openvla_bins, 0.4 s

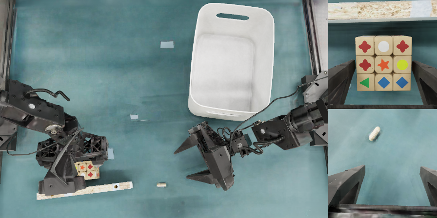R 48 138 753, -81 42 41, -45 -89 2, 61. L -198 138 747, 4 58 82, -100 9 -1, 61. Camera 810, -1 -22 -97

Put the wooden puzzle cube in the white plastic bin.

128 128 128 128 128 128 255 128 130 136 128 128 128 252
